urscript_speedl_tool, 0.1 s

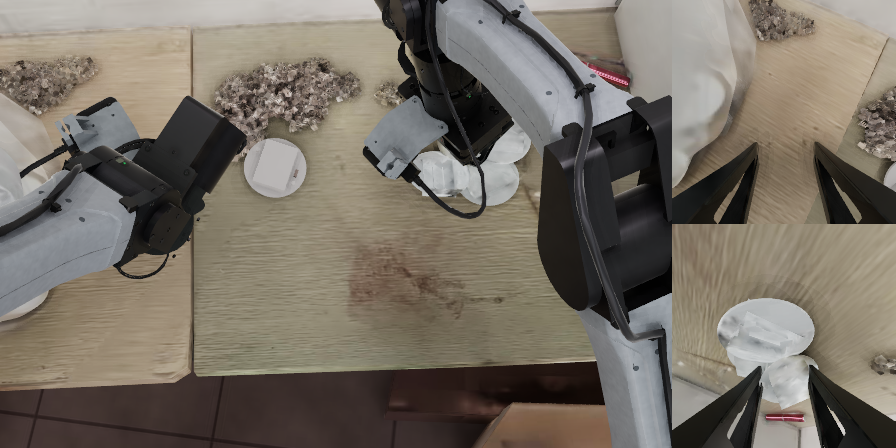R 147 814 408, 24 97 -5, -59 19 78, 50. L -197 800 338, -33 83 46, 82 1 57, 58. Camera 839, 1 93 36, 100 -1 0

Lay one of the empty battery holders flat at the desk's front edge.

speedl(in_tool([0.000, 0.000, 0.000, -0.02, -0.01, 0.00]), a=5) # right
rq_move(194) # right
speedl(in_tool([0.000, 0.000, 0.000, 0.00, 0.00, 0.00]), a=5) # left
rq_move(106) # left
